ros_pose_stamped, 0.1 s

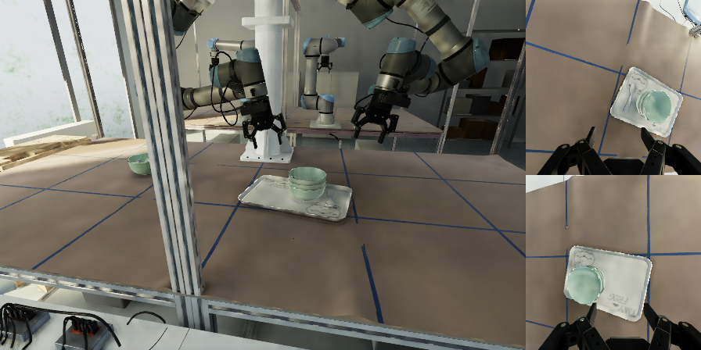R 490 82 190, 0 22 -97, -1 -97 -22, 87. L 442 422 214, 6 -22 -97, 24 -95 22, 88. Camera 1417 235 458, -91 -17 -37, -18 98 0
right_pose: {position: {x: 0.4896, y: 0.0816, z: 0.1904}, orientation: {x: -0.994, y: 0.007, z: -0.002, w: 0.113}}
right_gripper: {position: 0.0874}
left_pose: {position: {x: 0.4420, y: 0.4220, z: 0.2138}, orientation: {x: 0.986, y: 0.122, z: 0.017, w: 0.112}}
left_gripper: {position: 0.0876}

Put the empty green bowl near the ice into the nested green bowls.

finished: true
